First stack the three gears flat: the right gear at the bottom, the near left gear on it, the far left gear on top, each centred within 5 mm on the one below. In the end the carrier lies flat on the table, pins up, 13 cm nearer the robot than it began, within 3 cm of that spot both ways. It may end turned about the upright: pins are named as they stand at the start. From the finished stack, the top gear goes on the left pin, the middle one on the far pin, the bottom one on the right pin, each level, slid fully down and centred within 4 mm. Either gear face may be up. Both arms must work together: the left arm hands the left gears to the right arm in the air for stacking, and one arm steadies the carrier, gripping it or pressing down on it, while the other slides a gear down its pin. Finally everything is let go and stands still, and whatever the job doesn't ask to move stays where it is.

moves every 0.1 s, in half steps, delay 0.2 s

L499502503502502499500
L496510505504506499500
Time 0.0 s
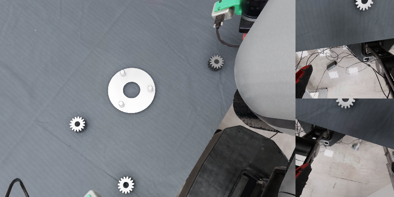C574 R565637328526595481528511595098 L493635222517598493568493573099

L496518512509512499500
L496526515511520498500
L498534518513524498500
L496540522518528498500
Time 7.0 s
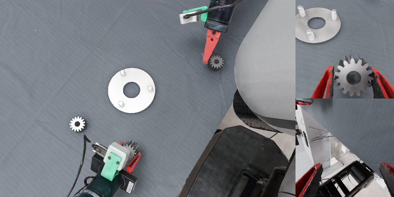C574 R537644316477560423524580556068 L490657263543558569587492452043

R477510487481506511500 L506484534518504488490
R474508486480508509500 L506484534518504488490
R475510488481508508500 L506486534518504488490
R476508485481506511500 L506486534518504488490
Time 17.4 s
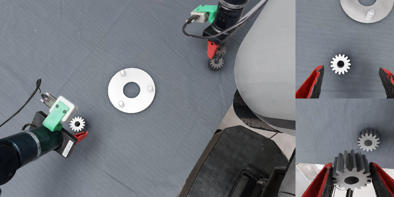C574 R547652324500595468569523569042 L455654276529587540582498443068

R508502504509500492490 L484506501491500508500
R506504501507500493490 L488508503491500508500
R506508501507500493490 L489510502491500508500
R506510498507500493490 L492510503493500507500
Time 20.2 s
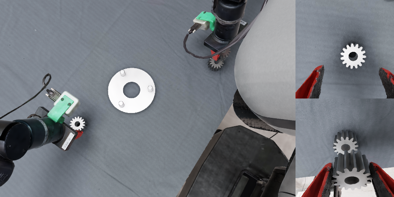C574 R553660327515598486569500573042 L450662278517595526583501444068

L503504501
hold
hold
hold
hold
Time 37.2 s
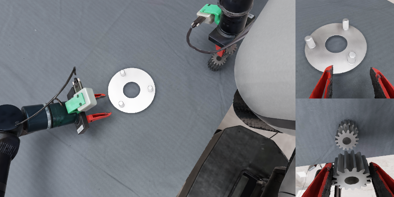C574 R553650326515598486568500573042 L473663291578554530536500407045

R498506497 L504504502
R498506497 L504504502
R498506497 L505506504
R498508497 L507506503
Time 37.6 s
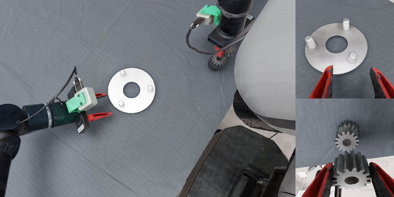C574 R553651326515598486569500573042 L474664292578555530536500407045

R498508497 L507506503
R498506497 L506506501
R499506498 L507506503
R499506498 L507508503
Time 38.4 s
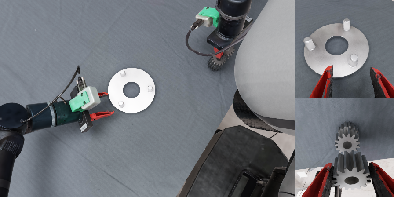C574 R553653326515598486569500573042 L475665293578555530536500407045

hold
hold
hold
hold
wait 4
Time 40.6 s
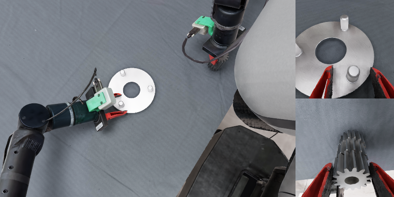C574 R551661325513598486569501572044 L483673295578555531536500407037

L499500498500500500487
L499498498500500500487
L499500498500500500487
hold
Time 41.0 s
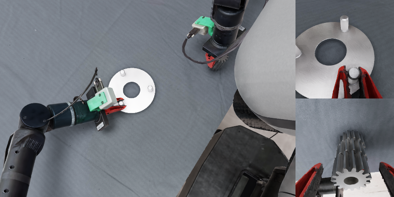C574 R552662325514598486569500572067 L483673295578555531536501407015

R500488500 L503500498500496500490
R500476500 L507500496500492500490
R500468500 L508500494500492500490
R498466501 L507500493500492500490
R498470501 L507500493502492499490
R498478501501490509500 L515500490502488499490
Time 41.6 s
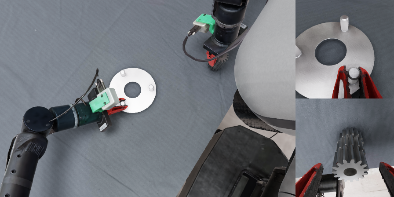C574 R552658325515598486570500572067 L485673295576555534541500409015

R498484501500480514500 L522500486500482500490
R500490500499484513500 L518500483500488500490
R499492503501488512500 L517502482500490500490
R499492503500484514500 L519502485500484500490
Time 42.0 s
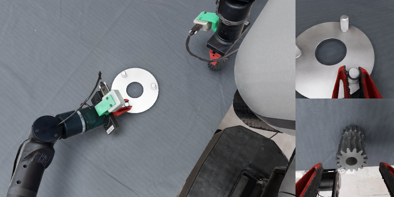C574 R552655325510599487563503577067 L488673294572555541549501413015

R501492502499486513500 L519500485502486499490
R504492502499486513500 L521500481502488499490
R504492502500482514500 L524502482499484498490
R503492501498486511500 L523500484499488498490
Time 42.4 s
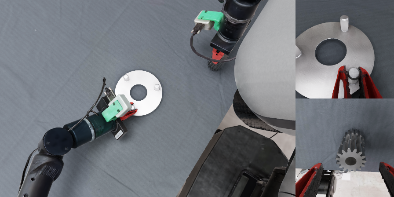C574 R551654325503599489554508584068 L491672292568555548557501418015

R504494499498486511500 L522502483500488500490
R504494502500482514500 L525502483500484500490
R507494500498486511500 L523500484502488499490
R507494500498486511500 L524500482502488499490
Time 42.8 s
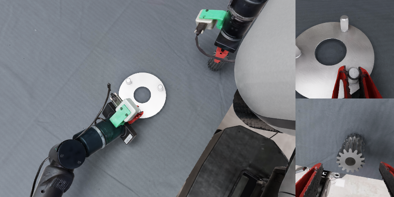C574 R551652326495599489542513590068 L496672290563555555566501425015

R507494503499484513500 L525502483500484500490
R508496502498486511500 L523502484500488500490
R508496502499486513500 L525502483502488499490
R507496503499484513500 L527502482502486499490
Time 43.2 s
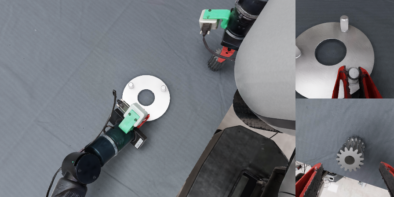C574 R551652326487598487530516594068 L500672288557555561573500432015

R508496502499488510500 L527502482500488500490
R507496503501488512500 L527502482500488500490
R507496500499482513500 L529502483500486500490
R508496502498486511500 L527502482500488500490
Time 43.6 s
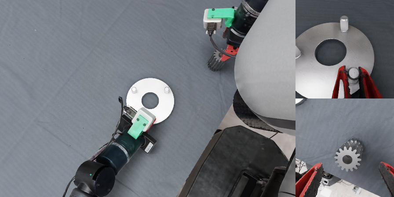C574 R552651327480597486518518597068 L504672286550555567580501440015

R508496504498488511500 L529502483502490499490
R509496503499484513500 L529502483502486499490
R509498503499488510500 L528502484500488500490
R509498503499486510500 L529502483499490498490
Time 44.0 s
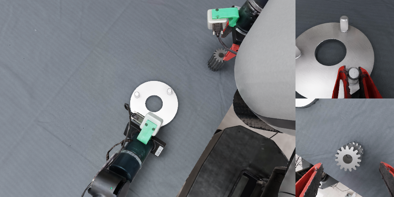C574 R552651328473595483504519598068 L508672284543554572586501448015

R507496503499482513500 L530502484500488500490
R508498504498488511500 L528502484500488500490
R509498506498488511500 L530502484499488498490
R509498506499484513500 L529502483499486498490
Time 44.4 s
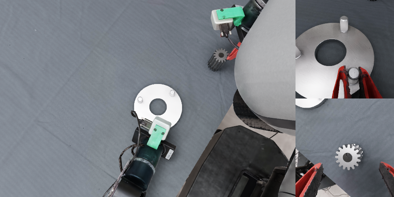C574 R553650328467592479490519598068 L512672281536554576590501457015

R508500509501490512500 L529500485500490500490
R508502509501488512500 L532502483500488500490
R507502507500482514500 L532502483501484497490
R506500508501490509500 L527502487501490497490
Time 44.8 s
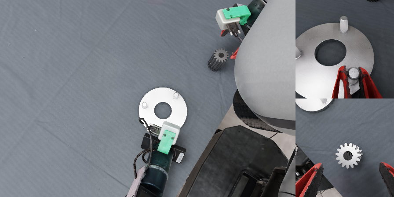C574 R554650328462589474477518596068 L516672279528554579594501466015

R508502509499490510500 L525502488499488498490
R505500504498480516500 L523502487499482498490
R509504511500480514500 L520502491500488500521
R509504511498480516500 L516502494499498498521
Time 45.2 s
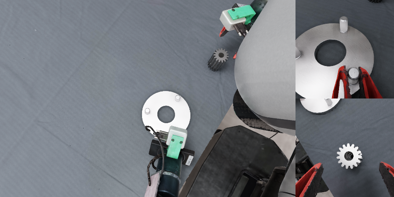C574 R554650328456584469463515592068 L520672277519553582597501477015

R509504506499486513500 L506500487499500498515
R507504507498492508500 L495494479
R504502502498490508500 L493496468
R505504504500490507500 L492496467
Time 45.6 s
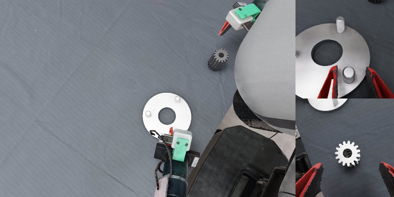C574 R555650330452579462449510586068 L522672275517553583598500480034

R503504501498488508500 L483498478498508501466
R501504502498490508500 L474498491498516501466
R501502502498490508500 L461496500499518503481
R502502499498492508500 L458498502501514504500
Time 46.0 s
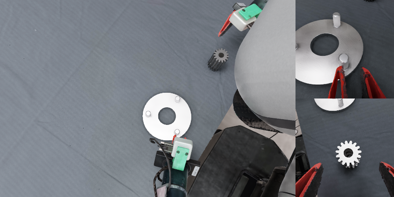C574 R555651330451576458441506580068 L522671271522553582597499475010

R500502500499494506500 L461498507501512504500
R500502500499492506500 L467498508499512503500
R497500499499494506500 L469498511499510503500
R499500498499494506500 L471498510501508504500
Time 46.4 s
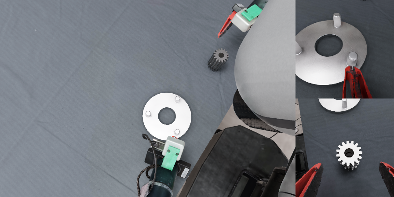C574 R555652330450574454435502576068 L518670271531553579593499464000

R501498497499494506500 L475498510502508503500
R499500498498496504500 L478496510501508502500
R499500498498496504500 L478498507499506503500
L480498509501506502500
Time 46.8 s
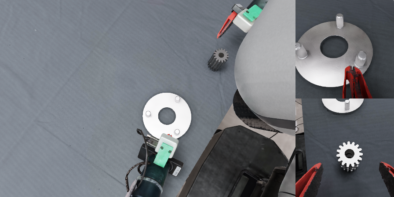C574 R555652330449572452431500572068 L515671272537553576590499457000

L484498508501506502500
L484500508
L487498509501504502500
L488500508501506502500
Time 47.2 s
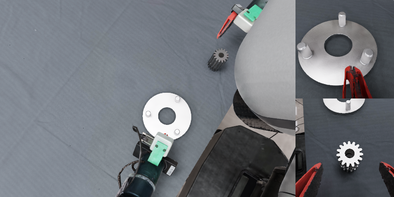C574 R555652330449571451430499571068 L513671272540554574588500453000

L487498509
L489498509500504500500
L491498508
L488498508501504502500
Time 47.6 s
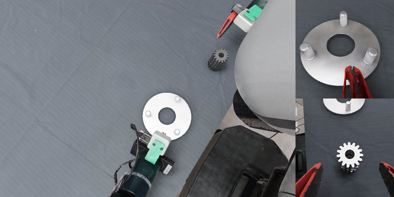C574 R555652330449571451430499572068 L512671273542554573587500450000

L490498507
L488498508501502502500
L490498507501504502500
L490498507
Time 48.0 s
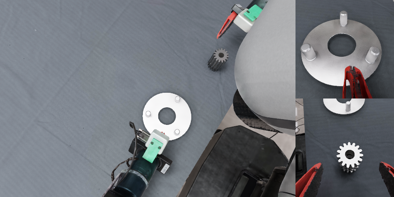C574 R555652330449571451430499571068 L511671273544554572585500448000

L488498508500502500500
L491498508502504499500
L489498509503504501500
L490498507
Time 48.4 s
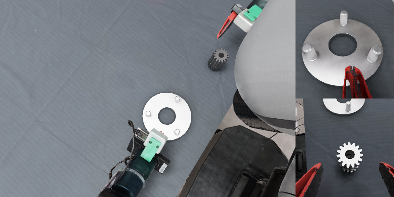C574 R555652330449571451430499571068 L510671274546554570584500445000

L492498506
L494498506
L496498505
L496496505
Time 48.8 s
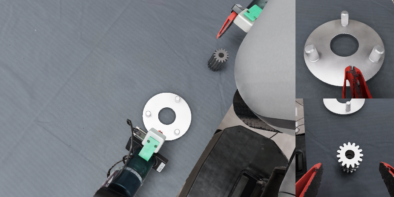C574 R555652330449571451430499571068 L509672274547554570583500444000

L495498503
L497498502
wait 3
R495510496500502500500 L496504501
R491520494500504500500 L490506499500498500500
R488526486 L488510501
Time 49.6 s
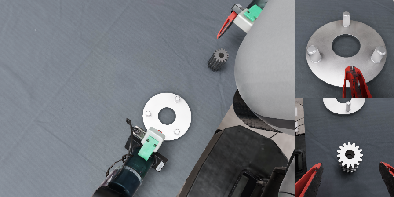C574 R555652330449571451431499572068 L509671275547554570583501444000

R487526485498502501500 L490514499498496501500
R486524483500504500500 L495516496
R487522485 L498516494
R487518485500502500500 L500516493
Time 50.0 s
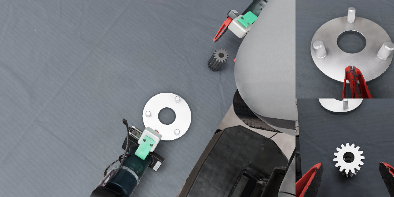C574 R553657328447571453433499574068 L506673275545554571584501446000

R487518487 L502518492
R491514489500504500500 L502520489
R492512491 L501524487
R498506494500502500460 L503522486
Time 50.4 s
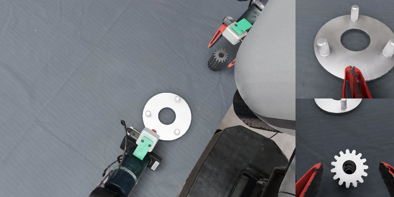C574 R550660326446570454435500576068 L505674275545553572584503446000

R499502498500502500460 L503522486494500499500
R500502500502500499460 L502522484494500499500
R500502500502500499460 L502522484493500500500
R500502500502500499460 L503522486493500500500
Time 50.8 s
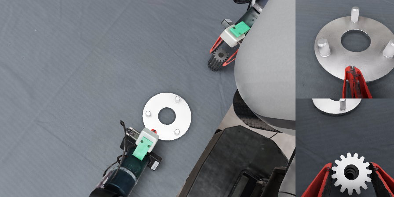C574 R550661325445570455436500577042 L505674276545551573584502447000

R501502502503500501460 L502522484493500500500
R500494500 L503522486493500500500
R500488500 L503520486493500500500
R501486504 L503520486493500500500
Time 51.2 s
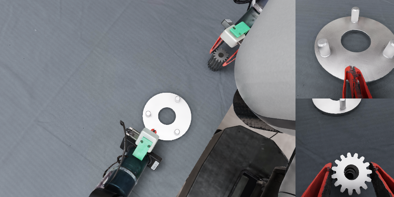C574 R550661325445570455436499577042 L505674276545551573585502447000

R499482503 L503520486494502502500
R497480499 L503520486494502502500
R495478496 L503520486493500500500
R495478496 L503520486493500500500
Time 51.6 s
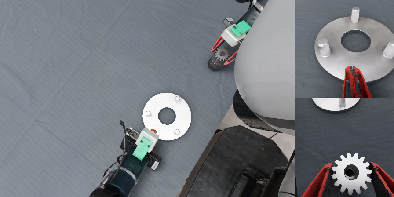C574 R551661326446572456437500577042 L505674276545551574585503447000

R496480498 L503520486493500500500
R495482496 L503520486493500500500
R495482496 L503520486493502500500
R495482496 L503520486494502502500
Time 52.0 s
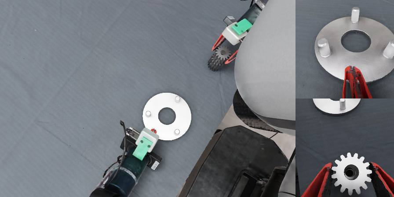C574 R551659326446572456437500577042 L505674276545551574585502447000

R496482498 L502520484493500500500
R496484498 L502520484493500500500
R496484498 L503520486493502500500
R495486496 L503520486493502500500
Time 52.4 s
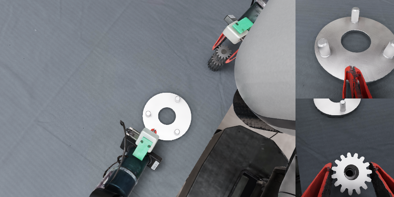C574 R551657326446572456437500577042 L505674276545551574585503447000

R495486496 L503520486493500500500
R495484496 L502520484493500500500
R495484496 L503520486493502500500
R495484496 L503520486493500500500
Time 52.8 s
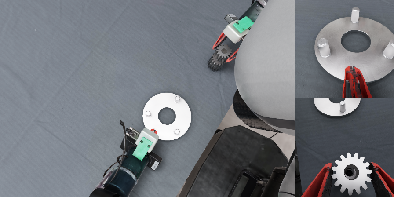C574 R551656326446572456437500577042 L505674276545550574585502447000

R496484498 L503520486491500501500
R496484498 L503520486492502503500
R495484496 L503520486494502502500
R495486496 L502520484493502500500
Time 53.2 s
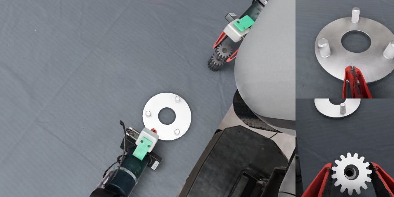C574 R551655326446572456437500577042 L505674276545550574585502447000

R495488496 L502520484493500500500
R495490496 L502520484491500501500
R495490496 L503520486493502500500
R495490496 L503520486493502500500
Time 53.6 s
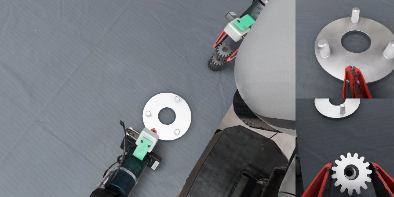C574 R550655326446572456437500577042 L505674276545550574585503447000

R496492498 L502520484491500501500
R498494497 L502520484491502501500
R499498498 L502520484493502500500
L502520484493500500500
